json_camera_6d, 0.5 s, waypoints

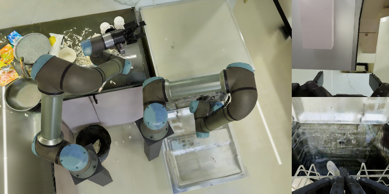R 385 0 1901, -12 -22 97, -98 19 -7, 1. L -5 -340 1377, 93 -34 14, 0 37 93, 87. Camera 1489, 0 -36 -93
{"right": {"position": [0.385, 0.000, 1.901], "rotation": [0.171, 0.956, 0.239, -0.978, 0.193, -0.075], "gripper": 0.001}, "left": {"position": [-0.005, -0.340, 1.377], "rotation": [0.370, 0.863, -0.343, -0.004, 0.371, 0.929], "gripper": 0.087}}

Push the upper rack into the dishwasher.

{"right": {"position": [0.377, -0.031, 1.913], "rotation": [0.170, 0.955, 0.243, -0.978, 0.193, -0.076], "gripper": 0.000}, "left": {"position": [-0.005, -0.340, 1.377], "rotation": [0.369, 0.863, -0.345, -0.003, 0.372, 0.928], "gripper": 0.088}}
